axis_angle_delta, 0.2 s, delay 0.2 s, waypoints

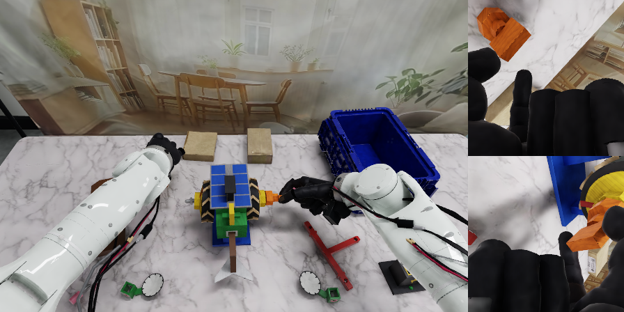R 500 -138 104, -13 98 -17, -58 6 81, 37, tips -22 -131 200, -8 -174 194, -30 -137 94, -13 -136 82, 2 -128 80. L 629 188 75, 4 20 -98, 100 3 5, 27, tips -33 149 185, -22 173 181, -29 139 86, -18 136 76, 1 130 70. Camera 86 -10 715, 68 0 -73, -1 -100 0

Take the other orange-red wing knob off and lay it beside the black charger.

right position: 0.1 -0.1 0.2; rotation: -0.06 1.00 0.00 17.8; gripper: 2.7; thumb: 0.0 -0.1 0.0; index: 0.0 0.0 0.0
left position: 0.0 -0.1 0.0; rotation: -0.59 0.62 -0.53 0.3; gripper: 3.1; thumb: 0.1 0.1 0.0; index: 0.0 -0.1 0.0
